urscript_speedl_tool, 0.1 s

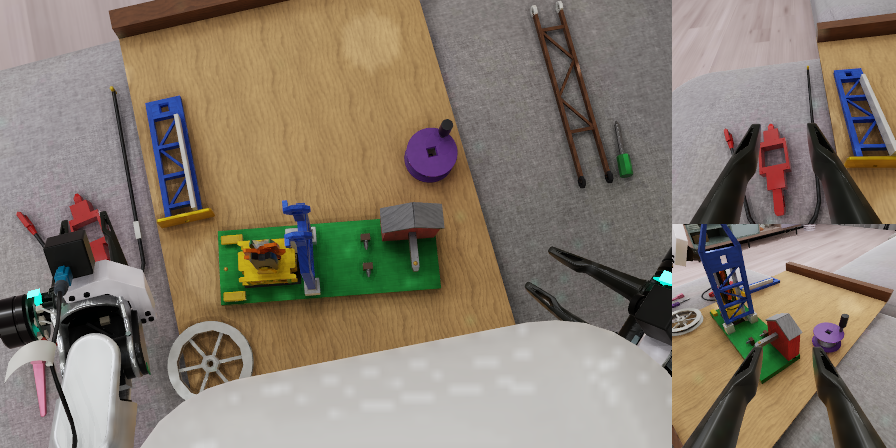R 188 628 82, -79 25 56, 58 0 81, 33. L -241 680 134, -29 45 85, 96 12 27, 30. Camera 781, 0 98 20, 100 0 0

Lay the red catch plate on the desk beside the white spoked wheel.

speedl(in_tool([0.000, 0.000, 0.000, 0.00, 0.00, 0.00]), a=5) # right
rq_move(36) # right
speedl(in_tool([-0.059, -0.008, 0.009, 0.00, -0.33, -0.18]), a=5) # left
rq_move(42) # left
